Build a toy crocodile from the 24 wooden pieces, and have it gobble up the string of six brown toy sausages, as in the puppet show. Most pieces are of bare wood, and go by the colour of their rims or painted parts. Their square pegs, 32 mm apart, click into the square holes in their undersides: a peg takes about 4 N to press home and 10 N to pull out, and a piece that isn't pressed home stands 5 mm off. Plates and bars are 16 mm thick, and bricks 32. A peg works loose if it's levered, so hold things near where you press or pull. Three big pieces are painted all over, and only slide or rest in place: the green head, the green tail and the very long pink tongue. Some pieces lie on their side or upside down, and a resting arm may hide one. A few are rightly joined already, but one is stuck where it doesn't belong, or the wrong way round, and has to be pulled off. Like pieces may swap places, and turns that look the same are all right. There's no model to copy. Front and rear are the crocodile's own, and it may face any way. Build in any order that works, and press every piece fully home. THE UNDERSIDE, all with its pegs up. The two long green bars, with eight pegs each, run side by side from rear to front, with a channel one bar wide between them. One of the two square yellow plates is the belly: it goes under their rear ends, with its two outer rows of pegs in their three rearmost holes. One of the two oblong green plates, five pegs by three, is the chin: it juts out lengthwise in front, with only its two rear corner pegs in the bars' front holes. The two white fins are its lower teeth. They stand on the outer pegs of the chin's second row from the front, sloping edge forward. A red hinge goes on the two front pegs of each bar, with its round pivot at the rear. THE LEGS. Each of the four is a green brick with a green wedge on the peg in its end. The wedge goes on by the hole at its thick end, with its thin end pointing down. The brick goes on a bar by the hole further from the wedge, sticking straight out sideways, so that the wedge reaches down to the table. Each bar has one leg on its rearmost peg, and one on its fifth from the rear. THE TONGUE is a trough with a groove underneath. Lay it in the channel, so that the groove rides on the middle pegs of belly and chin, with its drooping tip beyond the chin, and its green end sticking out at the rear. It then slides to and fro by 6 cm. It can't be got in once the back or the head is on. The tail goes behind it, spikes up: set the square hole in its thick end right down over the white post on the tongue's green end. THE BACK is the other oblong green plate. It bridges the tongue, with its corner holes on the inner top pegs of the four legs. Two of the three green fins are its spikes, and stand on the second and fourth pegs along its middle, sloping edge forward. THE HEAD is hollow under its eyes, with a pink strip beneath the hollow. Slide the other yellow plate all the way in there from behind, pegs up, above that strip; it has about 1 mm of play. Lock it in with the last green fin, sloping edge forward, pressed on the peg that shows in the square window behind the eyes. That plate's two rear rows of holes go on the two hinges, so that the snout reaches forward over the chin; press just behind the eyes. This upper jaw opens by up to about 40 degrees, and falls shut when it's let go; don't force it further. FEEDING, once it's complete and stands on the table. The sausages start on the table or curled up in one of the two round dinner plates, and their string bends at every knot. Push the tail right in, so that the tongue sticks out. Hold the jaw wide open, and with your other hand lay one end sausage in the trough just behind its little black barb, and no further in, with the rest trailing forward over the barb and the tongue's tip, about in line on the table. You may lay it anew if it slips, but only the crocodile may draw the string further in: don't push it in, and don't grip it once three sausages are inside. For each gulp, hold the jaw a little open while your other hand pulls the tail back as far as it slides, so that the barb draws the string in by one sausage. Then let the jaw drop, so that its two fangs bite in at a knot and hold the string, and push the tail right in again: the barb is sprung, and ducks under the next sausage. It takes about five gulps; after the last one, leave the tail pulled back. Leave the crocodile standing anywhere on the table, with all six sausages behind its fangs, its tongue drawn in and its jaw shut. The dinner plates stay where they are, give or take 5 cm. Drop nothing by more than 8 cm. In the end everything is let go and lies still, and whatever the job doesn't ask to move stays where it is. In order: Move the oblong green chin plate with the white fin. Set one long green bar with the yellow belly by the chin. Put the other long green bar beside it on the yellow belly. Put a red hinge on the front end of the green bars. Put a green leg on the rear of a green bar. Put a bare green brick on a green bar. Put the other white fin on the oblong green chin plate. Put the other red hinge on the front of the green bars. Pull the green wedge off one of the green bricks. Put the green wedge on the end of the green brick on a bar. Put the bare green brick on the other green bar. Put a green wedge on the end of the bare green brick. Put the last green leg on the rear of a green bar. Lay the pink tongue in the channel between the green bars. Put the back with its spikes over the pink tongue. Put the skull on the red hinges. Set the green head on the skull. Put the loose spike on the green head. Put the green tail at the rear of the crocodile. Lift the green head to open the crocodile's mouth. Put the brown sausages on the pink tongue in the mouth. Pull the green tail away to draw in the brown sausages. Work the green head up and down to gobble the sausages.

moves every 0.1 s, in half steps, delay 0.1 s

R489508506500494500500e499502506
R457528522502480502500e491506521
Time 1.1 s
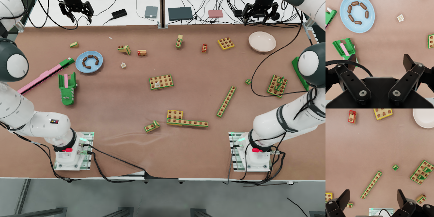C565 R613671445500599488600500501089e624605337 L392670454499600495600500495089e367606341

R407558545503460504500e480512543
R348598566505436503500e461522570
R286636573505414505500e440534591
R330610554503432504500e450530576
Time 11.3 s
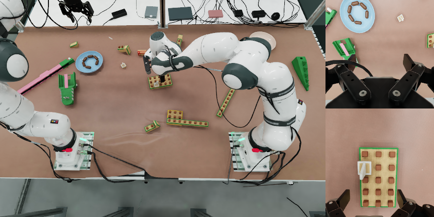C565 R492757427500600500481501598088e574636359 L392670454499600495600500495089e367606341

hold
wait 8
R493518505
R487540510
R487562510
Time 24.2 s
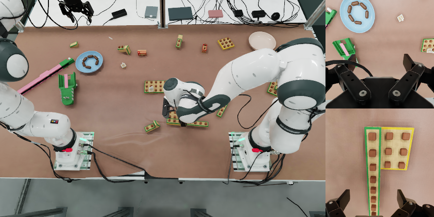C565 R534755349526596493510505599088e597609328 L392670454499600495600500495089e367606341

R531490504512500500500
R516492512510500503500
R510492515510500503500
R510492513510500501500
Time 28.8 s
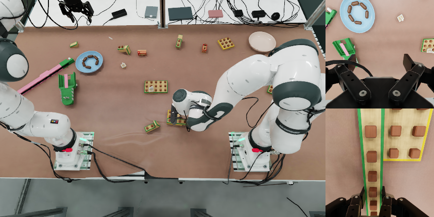C565 R541768349526596497511500599032e593610329 L392670454499600495600500495089e367606341

R500494498
R498494498
R498484498
R498474498
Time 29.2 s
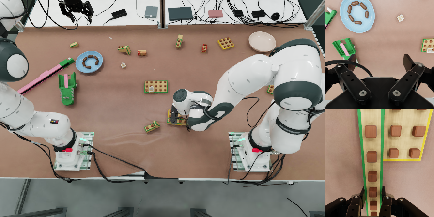C565 R541767349526597497511500599032e595610328 L392670454499600495600500495089e367606341

R500438498
R502404498
R500374498
R497356496
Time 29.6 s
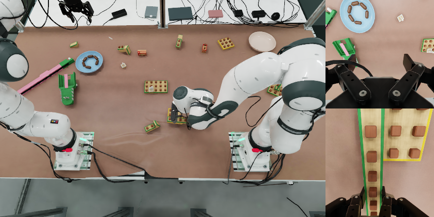C565 R542758350526596497511500599032e602607327 L392670454499600495600500495089e367606341

R495392497
R495434495
R495476495
R497502494
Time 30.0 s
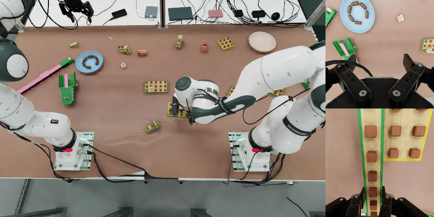C565 R541743350524597498512499599032e614604324 L392670454499600495600500495089e367606341

R499512492
R497510494
R493508495
R492508497
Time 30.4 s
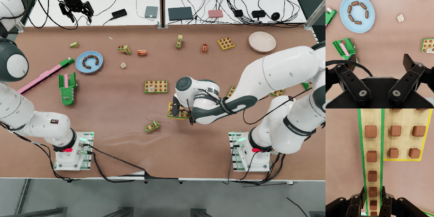C565 R542744349525597498511499599032e614604324 L392670454499600495600500495089e367606341

R492506499
R490502501
R490500501
R494498499
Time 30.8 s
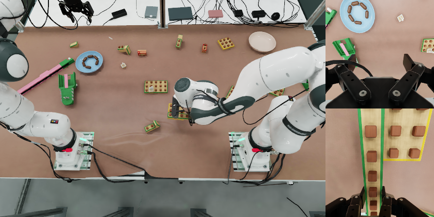C565 R542745349526596498511499599032e613604324 L392670454499600495600500495089e367606341

R498496498
R500498498
R501498496
R501498496
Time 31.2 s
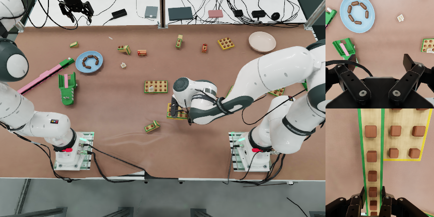C565 R541745350526596498511500599032e612604324 L392670454499600495600500495089e367606341

R501498496
R501498496
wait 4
L522520499497498496500e503502508
L582570496490494489500e512508525
L669644480479484479500e525518551
L655634482481484480500e525518547
L706690457471474478500e542528567
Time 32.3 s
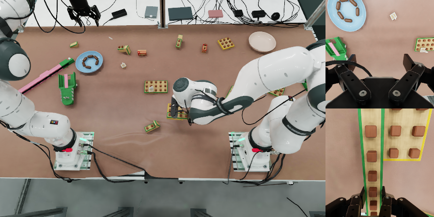C565 R541745349526596498510500599032e612604324 L407683452506599489600494499089e370608345

L743732417460462477500e561540576
L686680427467466482500e550532555
L696712387460458491500e569542559
L689722354455448498500e580550553
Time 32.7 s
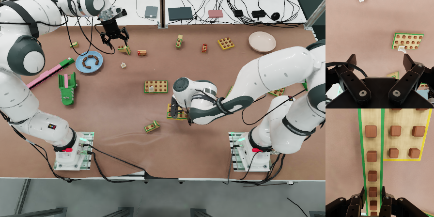C565 R541745349526596497511500599032e612604324 L440714440518595473598486515089e378613355

L635662384466458501500e561536534
L619670368465456509500e571540528
L589650376467456513500e566538521
L564618398473462512500e554530511
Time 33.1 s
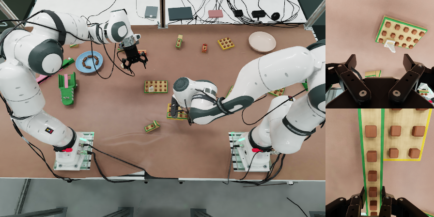C565 R541744349526596497511500599032e612604324 L462742419522589459592494538089e388620361

L535572434485474508500e533518503
L512530472493484505500
L499498496498488500500
L497486505500490498500
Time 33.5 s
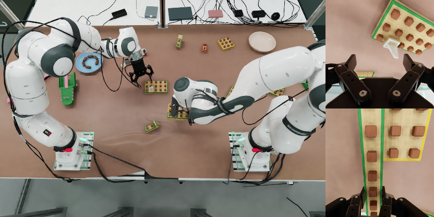C565 R541744349526596497511500599032e613604324 L467753411522587455589501545089e394623363

L498486502500492498500
L502486498500492498500
L501488496500494498500
L499490494
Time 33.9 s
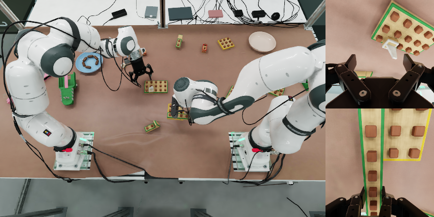C565 R541744349526596497511500599032e613604324 L467752412524587456588500547089e394623363

L495496493
L495500495
L495502497
hold
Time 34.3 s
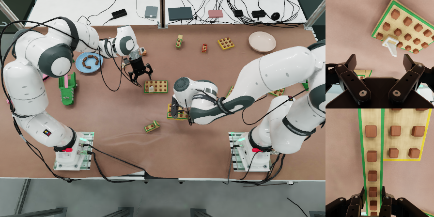C565 R541744349526596497511500599032e613604324 L466751411525586456588500548089e393622362

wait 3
R498502502e498500500
R497502505502506502490e496500501
R493502509504512501490e494502503
R488504514507520503490e490502503
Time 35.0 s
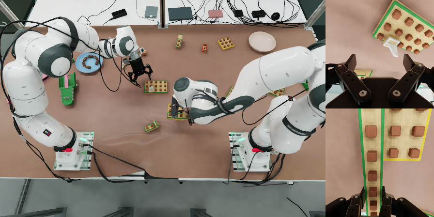C565 R541744349526596497511500599032e613604324 L466751411525587456587500548089e393622362

R481504521509528505490e487502506
R474506528511536505490e481504509
R468508533513544504490e475506510
R465510539515550506490e469506512
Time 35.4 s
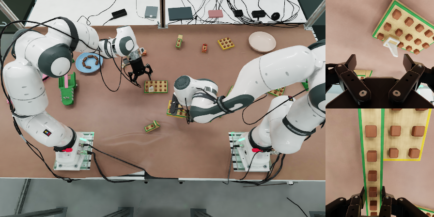C565 R540744352524597497525497597032e613604324 L466751411524587456587500548089e393622362

R460516544515556506490e462508514
R456520549517562506490e454510517
R456524557517566504490e446512520
R454526563519572503490e443514522
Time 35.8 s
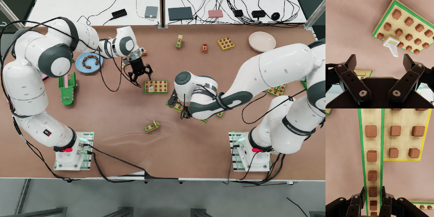C565 R536743356519598498551492585032e612604326 L466751411524587456588500548089e393622362

R453528569519576505490e441516525
R452530574519578505490e439518525
R452530577519582507490e439518527
R453528581519584507490e439520527
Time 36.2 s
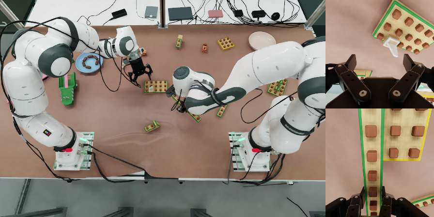C565 R531745365515599500580488559032e607606328 L466751411524587456587500548089e393622362

R455528583519586507490e441520527
R458528585517588508490e441522529
R458530587517588508490e439524529
R460530589517590508490e440524531
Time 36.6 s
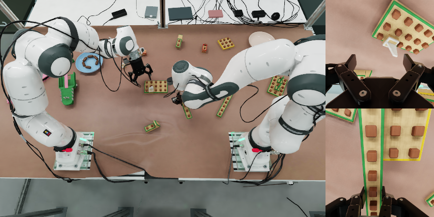C565 R526746376510599503598489519032e603607330 L466751411525587456587500548089e393622362

R461532592518590510490e440526531
R463532594518590510490e442528532
R467532594516588510490e444528532
R469532593516588510490e446528532
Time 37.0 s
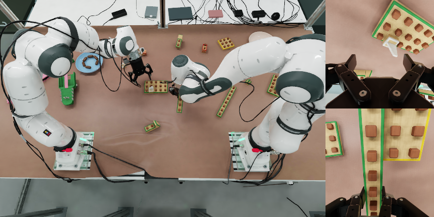C565 R523747387507600507596495473032e598609333 L466751411525587456587500548089e393622362

R473530595516586512490e448530532
R475530592514584512490e448530532
R476530590514580512490e450530531
R478530588512578512490e452530531
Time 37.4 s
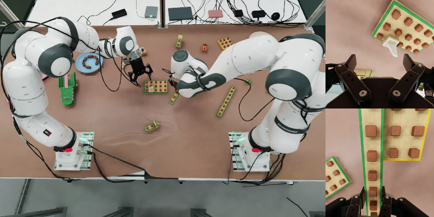C565 R520749399504599512576505436032e594611336 L466751411525587456587500548089e393622362

R480530586512574512490e454530531
R482530583512570512490e456532531
R485530579512566512490e458530528
R486528575510562511490e460530528
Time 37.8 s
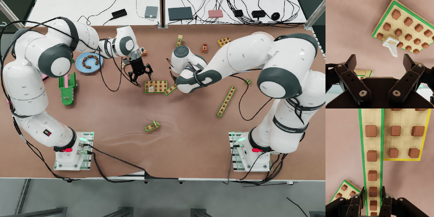C565 R519749410502599516548513413032e591613339 L466751411525587456587500548089e393622362

R488528570510558511490e461530526
R487526564508552511490e463528525
R488526560507546509490e465528525
R489528552507538507490e469526523
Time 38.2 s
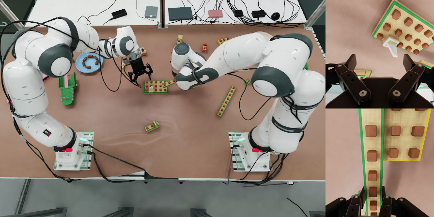C565 R519750418500598519523519404032e589615341 L466751411525587456587500548089e393622362

R490526546505532507490e471524520
R491526538505526505490e473522520
R492526531505518503490e474520518
R493524523504512501490e478518515
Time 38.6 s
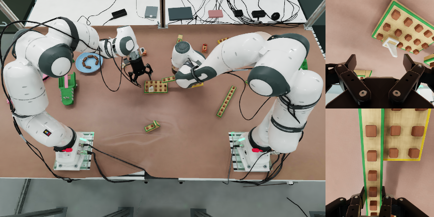C565 R518750422500598521510521403032e588616342 L466751411525587456588500548089e393622362

R493524519502508500490
R492524517502506500490
R492524517
R494524515
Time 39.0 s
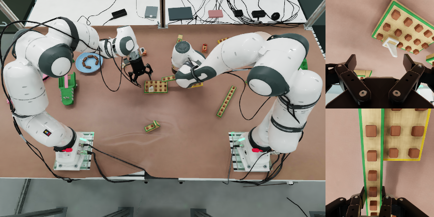C565 R518750423499598521507521403032e587617342 L466751411525587456588500548089e393622362

R494522513
R493518509
R495510505
R496502501
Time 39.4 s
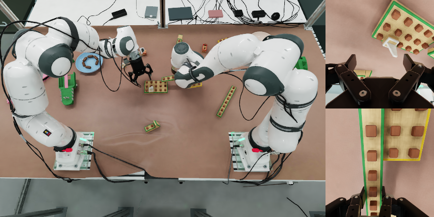C565 R517754424500598522506522403032e585619344 L466751411524587456588500548089e393622362

R500494500
R502492498
R504492497
R506494497
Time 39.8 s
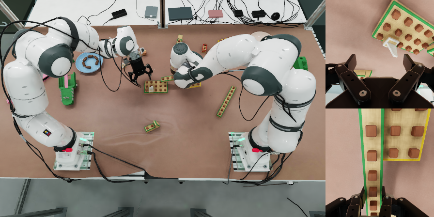C565 R517754425500598522506522403032e584619344 L466751411524586456588500548089e393622362

R506494497
R506494497
R505494495
R505494495
R505494495
R505496495
R507498495
R507500495
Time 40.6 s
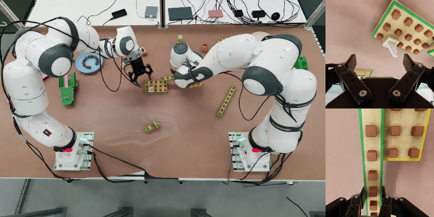C565 R517753425500597522506522403032e585619344 L466751411524586456588500548089e393622362

R505500495
hold
hold
hold
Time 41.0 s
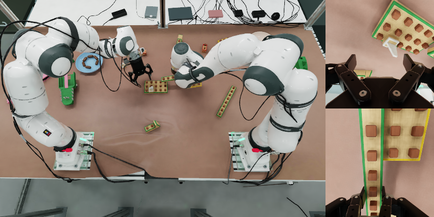C565 R517753424500598522506522403032e585618344 L466751411524586456588500548089e393622362

hold
R501514496499506496490 L502502500500502500460
R505528489499512492490 L502506500500502500460
R503534490499510492490 L502510500500504502460
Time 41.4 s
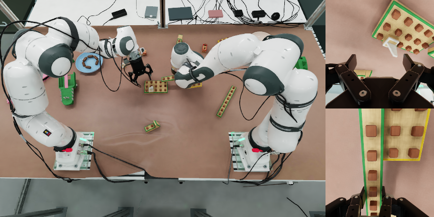C565 R518754424502598521504521402032e585619344 L466751411524586456588500548073e393622362

R497540494501506494490 L502514500500504502460
R492534501 L502516502500506502460
R491530505 L502518502500506502460
R489522508 L501518504500506502467
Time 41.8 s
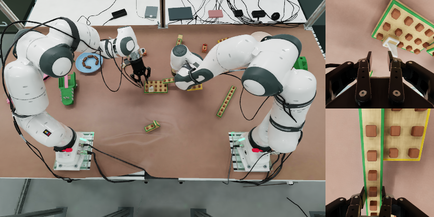C565 R519756422504598520501520402032e584619344 L467752411524586455588499547018e394623363

R487516510 L501518504500506502482
R488514512 L502530500500506502493
R488514512 L503542495
R488514512 L505552491
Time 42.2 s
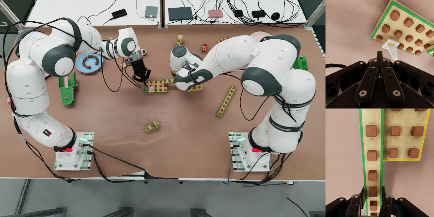C565 R519757421505598520502520402032e583620344 L467755410523586454589500545000e395625364

R488512512 L507558491
R492508511 L507546495
R495504509 L508534499
R499498504 L508524503
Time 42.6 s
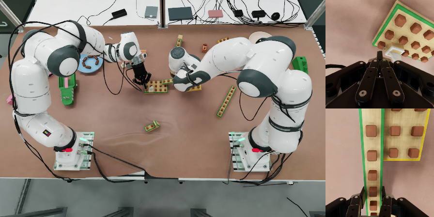C565 R518759423505597522502522402032e581621344 L467762408521586453590501544000e397627366

R502496500 L509518505
R502494498 L509518505
R501496496 L507524503
R501496494 L505526503
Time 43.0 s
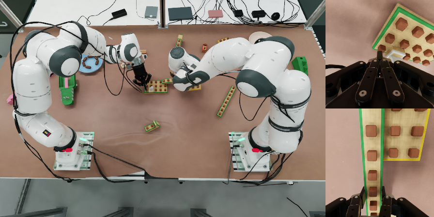C565 R518759424505597522502522403032e580622344 L467763409521586454590501543000e397628366

R501496494 L504528501504500501500
R501496494 L504528501
R501496494 L502534502
R501496494 L500540502
R501496494 L500540502
R501496494 L500540502
R501496494 L500540502
R503498493 L500540502
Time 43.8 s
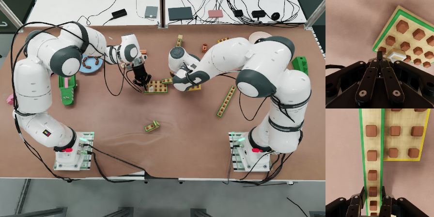C565 R518759424505597523502522403032e581621344 L467764409521586454590501543000e398628367

R503500493 L500540502
R505500495 L500540502
R503502495 L500540502
L500540502
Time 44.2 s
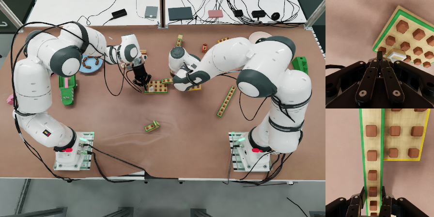C565 R518759423505597522502522403032e581621344 L467764409521586454590501543000e398628367

L500540502
L500540502
L500540502
L500540502
R496504503 L500540502
R497508505500498500490 L500540502
R495512507500496498490 L500540502
R495516511500494498490 L500540502
R494520513500492498490 L500540502
R494522517500490498490 L500540502
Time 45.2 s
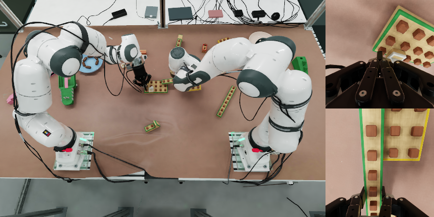C565 R518759422505597522503522402032e581621344 L467764409521586454590501543000e398628367

R495522519500492498490 L500540502
R497522519 L500540502
R499522522 L500540502
R504520526 L500540502
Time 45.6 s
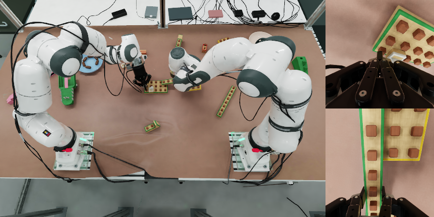C565 R518759422505598522505521402032e581621344 L467764409521586454590501543000e398628367

R508520527 L500540502
R510520529 L500540502
R512520529 L500540502
R512520529 L500540502
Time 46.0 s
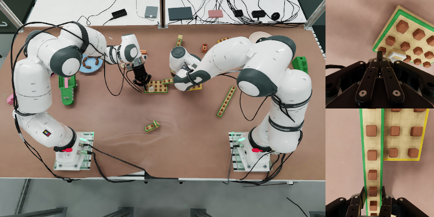C565 R520759424505598522505521402032e581621345 L467764409521586454590501543000e398628367

R510520527 L500540502
R510520525 L500540502
R507520521 L500540502
R505520518 L500540502
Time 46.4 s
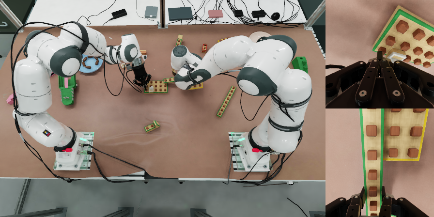C565 R521759426505598522505521402032e582621346 L467764409521586454590501543000e398628367

R502526516495498507490 L500540502
R502530514488500516490 L500540502
R504534514483502521490 L500540502
R506534513481502523490 L500540502
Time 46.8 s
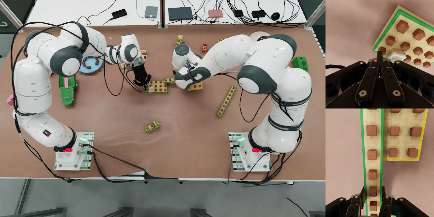C565 R521761425499599516503516401032e584622349 L467764409521586454590501543000e398628367

R506532511479502525490 L500540502
R503530510479502525490 L500540502
R499524508486500518490 L500540502
R495524507486500518490 L500540502
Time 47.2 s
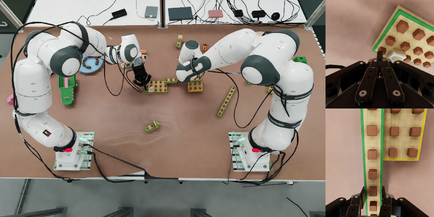C565 R523764426487599505500505400032e588622355 L467764409521586454590501543000e398628367

R490526503485500520490 L500540502
R488524504488500516490 L500540502
R493520509493500509490 L500540502
R493516511 L500540502
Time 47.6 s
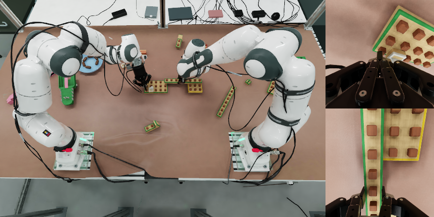C565 R523766426479598499500499400032e591623359 L467764409521586454590501543000e398628367

R487512508 L500540502
R485510506 L500540502
R485510508 L500540502
R489510510 L500540502
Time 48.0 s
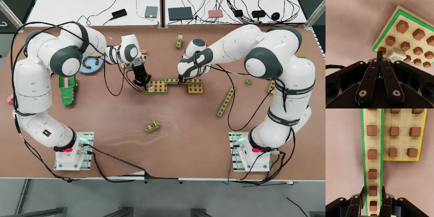C565 R523766425479598499500499400032e592623360 L467764409521586454590501543000e398628367

R493510509 L500540502
R497510507 L500540502
R499510506 L500540502
R501510504 L500540502
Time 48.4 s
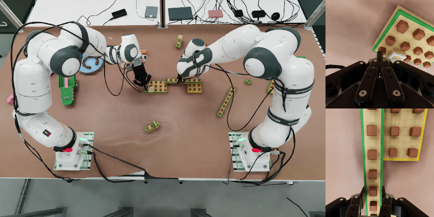C565 R522766426478598499500499400032e591624361 L467764409521586454590501543000e398628367

R501510504 L500540502
R501500504 L500540502
R500490502 L500540502
R500478500502500498490 L500540502
R500468498503500495490 L500540502
R497458494512498482490 L500540502
R494448489520498471490 L500540502
